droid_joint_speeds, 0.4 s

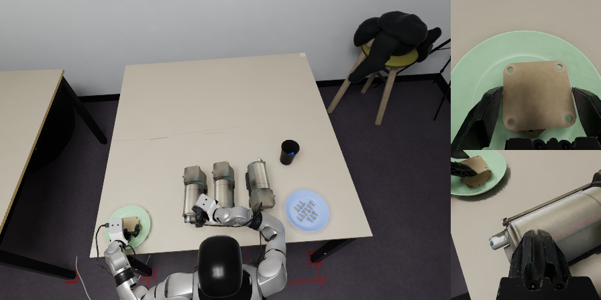R joints -67 -24 42 -15 77 54 -23, 285 106 142, 44 74 -51, 86 -51 -1, 4. L joints 5 57 37 6 -30 44 -40, 266 387 50, 78 -4 -62, -3 -100 2, 70. Camera -86 -8 1174, 52 -2 -85, -7 -100 -2

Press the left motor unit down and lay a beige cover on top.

[0.00, 0.00, 0.00, -0.01, 0.01, 0.01, -0.01, 0.96, -0.40, 0.07, -0.06, -0.25, -0.22, 0.72, 0.33, 0.64]
